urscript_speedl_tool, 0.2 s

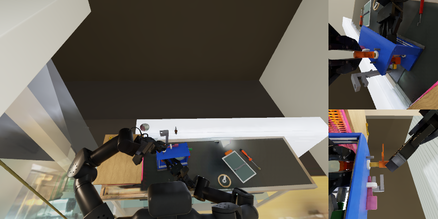R 21 1042 555, -60 -12 79, 79 1 61, 20. L 20 941 558, 55 71 44, -62 0 78, 18. Camera 1179, 1 73 68, 100 -2 0

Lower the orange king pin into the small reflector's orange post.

speedl(in_tool([-0.008, 0.002, 0.002, 0.00, 0.00, 0.00]), a=5) # right
rq_move(255) # right
speedl(in_tool([-0.002, 0.000, -0.001, 0.00, 0.00, 0.00]), a=5) # left
rq_move(255) # left
